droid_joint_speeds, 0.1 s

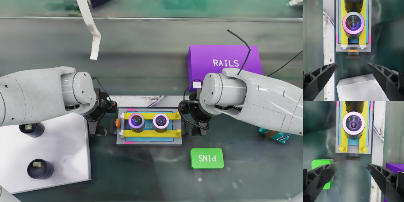R joints 38 -40 -48 -119 56 39 43, 340 -146 101, 0 18 -98, 100 1 0, 78. L joints 122 67 -103 -118 -80 14 -32, 339 155 99, 0 -18 -98, -100 -1 0, 78. Camera 96 -2 859, 38 0 -92, 1 -100 1

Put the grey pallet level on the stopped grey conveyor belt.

[0.00, -0.01, 0.01, 0.01, 0.01, 0.00, 0.00, 0.01, 0.00, 0.00, 0.00, 0.00, 0.00, 0.00, 0.00, 0.00]
